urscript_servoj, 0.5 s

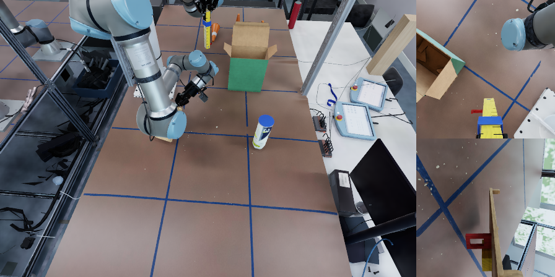R joints 24 -58 106 -161 124 76, 177 -330 127, -66 -57 -48, -20 -49 85, 6. L joints -35 -164 -117 -29 -114 -9, 335 19 453, 0 0 -100, -83 -56 0, 23. Camera 421 -1128 995, -4 57 -82, 100 7 0
servoj([0.4187, -1.0104, 1.8437, -2.8169, 2.1719, 1.3289]) # right
rq_move(238) # right
servoj([-0.6060, -2.8624, -2.0481, -0.5093, -1.9824, -0.1574]) # left
rq_move(188) # left

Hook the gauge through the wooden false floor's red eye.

servoj([0.5457, -1.3143, 2.3766, -2.3146, 2.2152, 1.5371]) # right
rq_move(255) # right
rq_move(254) # left
